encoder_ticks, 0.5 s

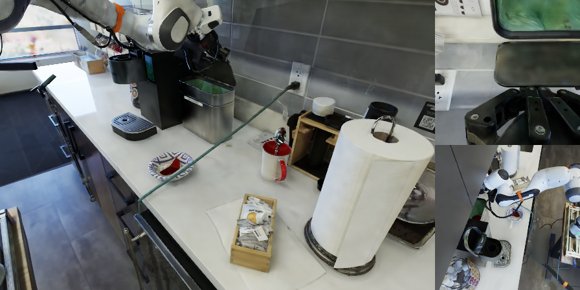R joints 19 31 -12 -84 1 161 8, 860 138 304, 72 5 -69, -5 100 2, 0. Camera 248 -577 540, 53 66 -54, 78 -62 1
2262,2399,1916,1094,2055,3881,2137,0

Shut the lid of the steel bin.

2276,2375,1903,1055,2035,3891,2144,0
